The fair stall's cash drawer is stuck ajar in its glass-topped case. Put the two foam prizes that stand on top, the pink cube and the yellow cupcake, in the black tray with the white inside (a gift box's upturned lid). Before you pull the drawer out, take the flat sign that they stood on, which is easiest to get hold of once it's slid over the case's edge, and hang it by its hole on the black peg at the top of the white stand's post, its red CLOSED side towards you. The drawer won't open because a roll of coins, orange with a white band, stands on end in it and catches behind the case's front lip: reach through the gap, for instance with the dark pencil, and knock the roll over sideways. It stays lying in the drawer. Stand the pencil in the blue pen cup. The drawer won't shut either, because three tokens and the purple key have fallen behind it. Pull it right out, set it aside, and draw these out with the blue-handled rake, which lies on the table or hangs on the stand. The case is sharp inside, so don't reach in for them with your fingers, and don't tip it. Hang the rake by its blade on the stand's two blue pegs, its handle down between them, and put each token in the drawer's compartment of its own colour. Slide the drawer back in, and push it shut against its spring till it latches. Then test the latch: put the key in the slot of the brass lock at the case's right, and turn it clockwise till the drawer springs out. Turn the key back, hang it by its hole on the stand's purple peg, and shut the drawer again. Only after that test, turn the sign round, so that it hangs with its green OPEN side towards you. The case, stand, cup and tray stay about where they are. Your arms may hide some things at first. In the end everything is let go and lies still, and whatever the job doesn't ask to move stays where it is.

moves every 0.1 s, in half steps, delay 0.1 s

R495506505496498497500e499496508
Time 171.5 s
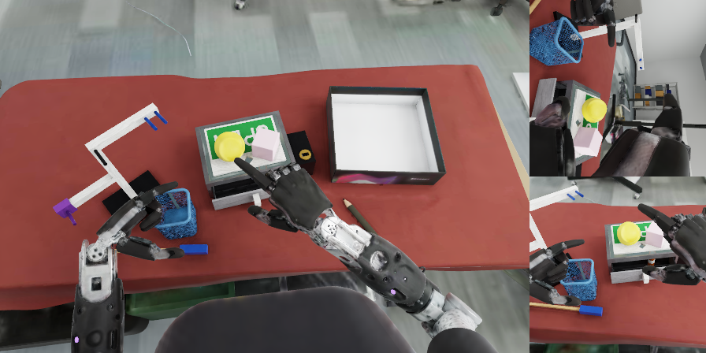C562 R491632314423527557489405530102e577659262 L459648305600495508491455589103e433663224

R479524515490492488500e494486527
R465544529480486475500e488472553
R461552545473482467500e483458570
R467550556469484463500e480444580
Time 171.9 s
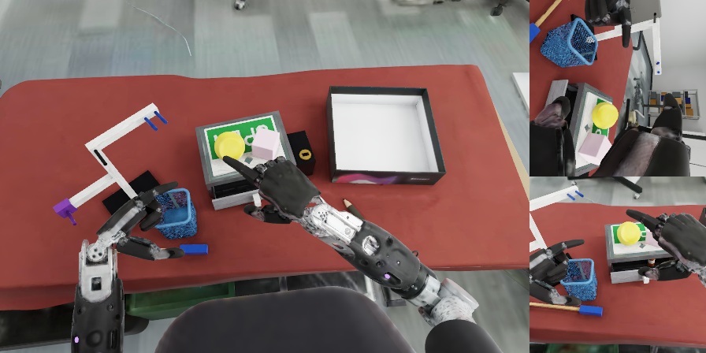C562 R486639318423543547475412540102e576655269 L459648305600495508491455589103e433663224

R478542563470488459500e478434580
R490528565474492462500e477430571
R501512561477496468500e479432557
R507500550483498477500e483444542
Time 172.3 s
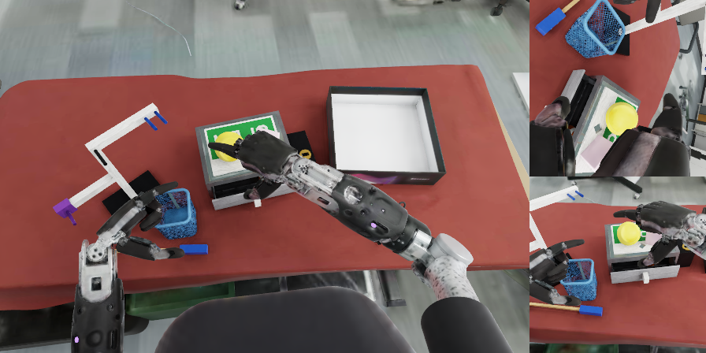C562 R482647331435571528450433555102e571642284 L459648305600495508491455589103e433663224

R505496533492500487500e490464525
R504498513497500493500e495486509
hold
hold
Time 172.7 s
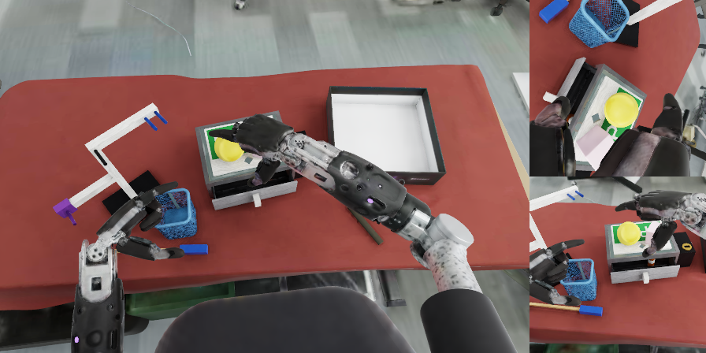C562 R483646336442578523444441558102e569635289 L459648305600495508491455589103e433663224

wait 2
R499502504e498500502
R497506510497498495500e489496506
R491512517493498493500e478488511
R486516522489496490500e469482516
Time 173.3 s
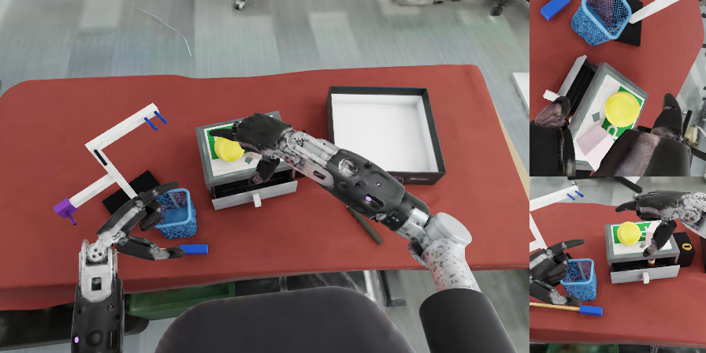C562 R483647338443580521442443559102e567635290 L459648305600495508491455589103e433663224

R486520526488492486500e461478518
R485518530486492486500e457474520
R487518530484494485500e453468519
R490514529486494484500e449466516
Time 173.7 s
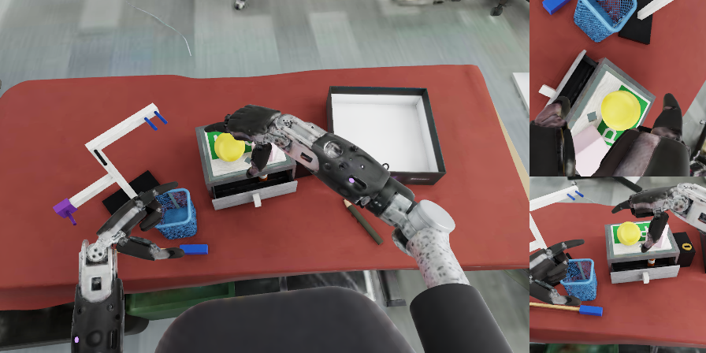C562 R480651343450586510434455561102e559630293 L459648305600495508491455589103e433663224

R493510529486494484500e447464514
R494504525486494484500e446460512
R498500524488496484500e450460509
R501494520492496489500e453464505
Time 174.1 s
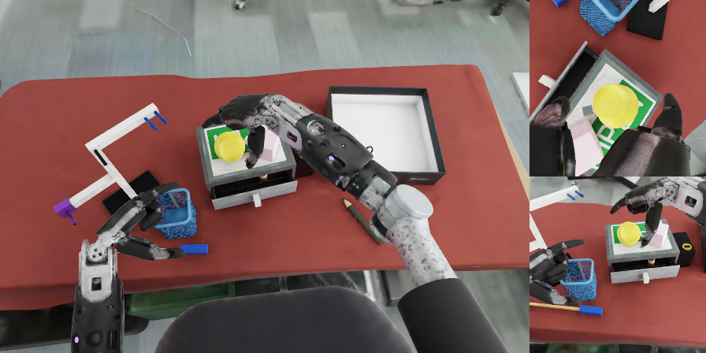C562 R479653349461592499427470561102e549623296 L459648305600495508491455589103e433663224

R503492517493496491500e459468502
R502492512493498491500e465472501
R503492509495500493500e472480500
R501494504e486488500
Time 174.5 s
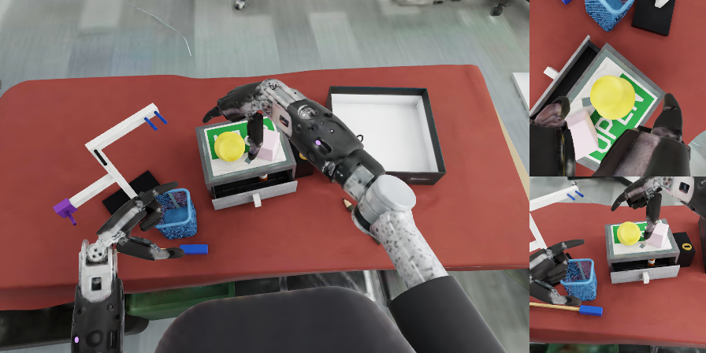C562 R480652352467594493424478561102e541616297 L459648305600495508491455589103e433663224

Re494494499
hold
hold
hold
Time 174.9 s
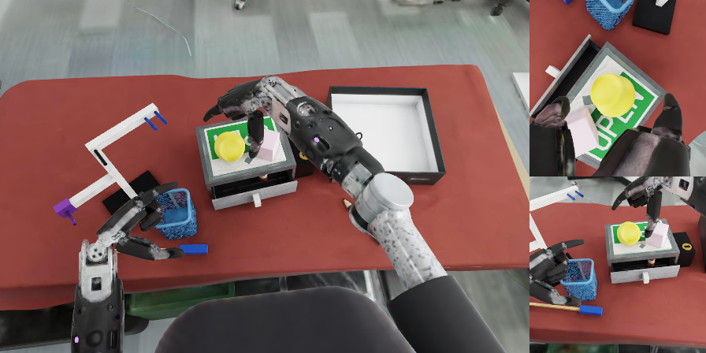C562 R480651352468594492424479561102e540616296 L459648305600495508491455589103e433663224

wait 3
R498524502e484504496
R492568501e461516488
R495576495e458520485
R499542494e481512493
R502510500
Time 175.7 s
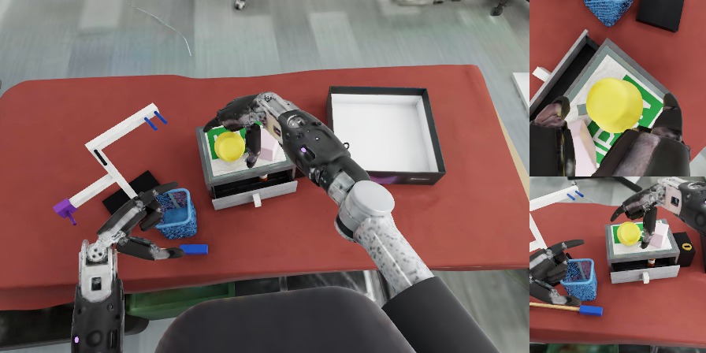C562 R479662352467594492424479561102e535618295 L459648305600495508491455589103e433663224

hold
hold
hold
hold
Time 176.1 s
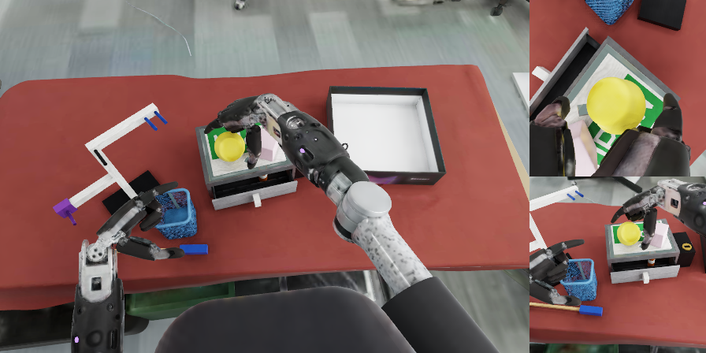C562 R479662352468594492424479561102e534618295 L459648305600495508491455589103e433663224

R500500500500498498495
R500500500500498498495
R500500500500500500489
R502502500500500500489
R502502500500500500489
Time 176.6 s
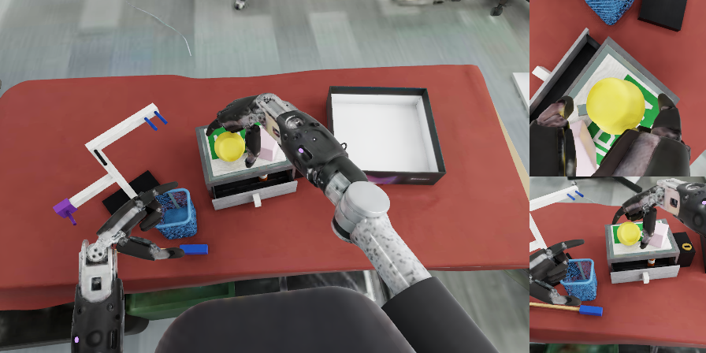C562 R479662352468594492423479561091e533618294 L459648305600495508491455589103e433663224

R500500500500500500489
R500500500500500500489
R500500500500500500489
R500500500500500500489
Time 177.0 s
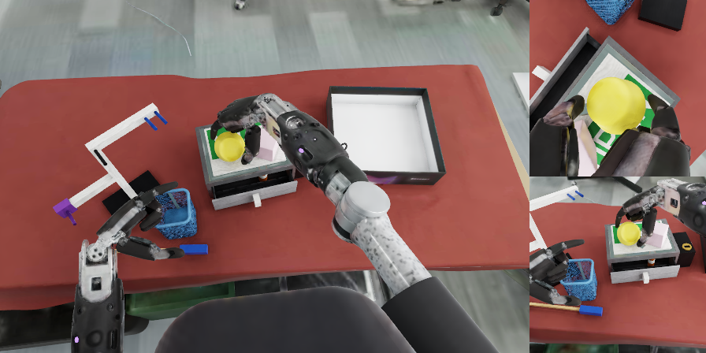C562 R479662352468594492423479561072e533618294 L459648305600495508491455589103e433663224

R500500500500500500489
R500500500500500500489
R500500500500500500489
R500500500500500500489
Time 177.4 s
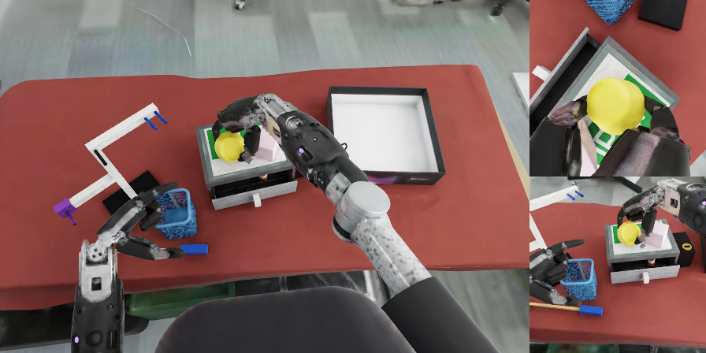C562 R479662352468594492423479561055e533618294 L459648305600495508491455589103e433663224

R500500500500500500495
R500500500500500500495
R500500500500500500495
R500500500500500500505
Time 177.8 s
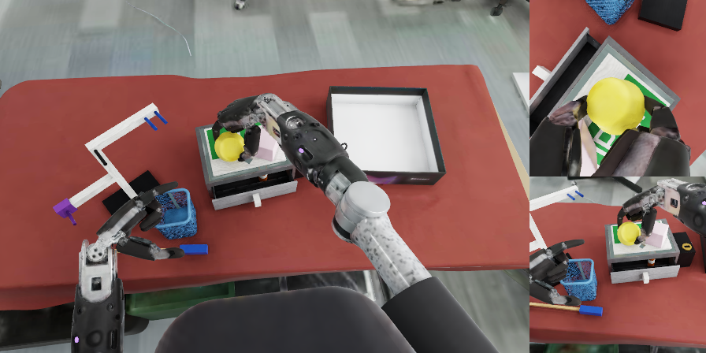C562 R479662352468594492423479561055e534616295 L459648305600495508491455589103e433663224

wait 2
R491436509506498503500e509474507
R477312517517492509500e520422515
R476278512521488509500e518408513
R486378502513492506500e504452503
R496474499
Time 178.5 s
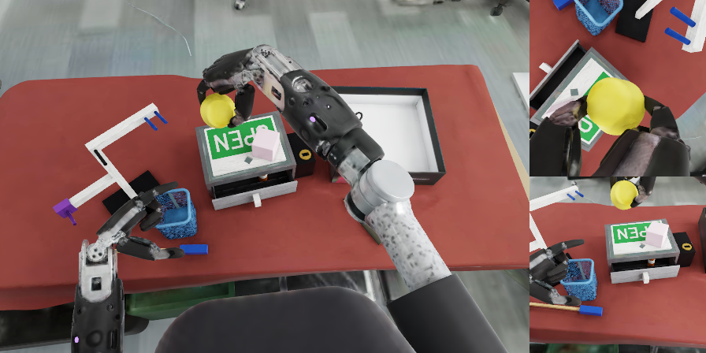C562 R475632354464593499421470554055e537605297 L459648305600495508491455589103e433663224

R500500498
hold
hold
R539516524496510501500e516508504
